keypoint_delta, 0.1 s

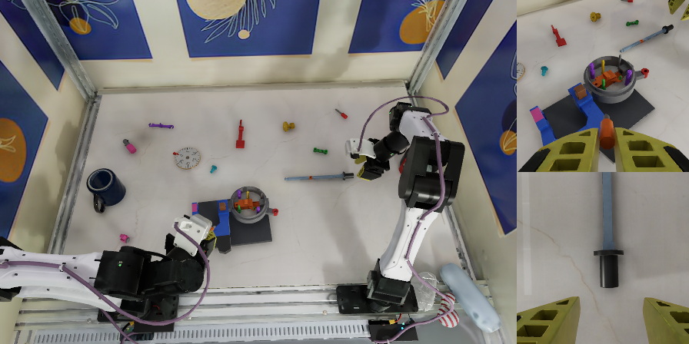R 296 922 555, -44 90 -2, 0 2 100, 41. L -125 772 294, 43 48 77, 87 0 -49, 8. Camera 977, -1 86 51, 100 1 0

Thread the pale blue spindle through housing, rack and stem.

R503496500486491494482491503 L500500500492500505507499496
